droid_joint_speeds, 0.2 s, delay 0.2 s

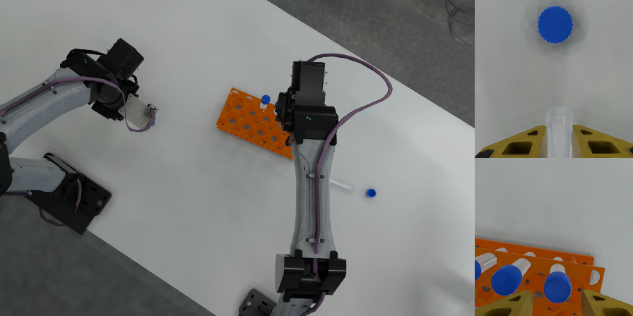R joints 31 128 122 -65 4 10, 442 -61 133, 30 11 -95, 35 -94 0, 31. L joints -3 88 51 -54 0 85, 239 300 44, -2 1 -100, -100 -3 2, 15. Camera 211 -50 971, 8 5 -100, 55 -84 0

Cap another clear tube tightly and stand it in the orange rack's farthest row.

[0.22, -0.16, 0.03, 0.06, 0.18, 0.38, 0.53, 0.00, 0.00, 0.00, 0.00, 0.00, 0.00, 0.95]
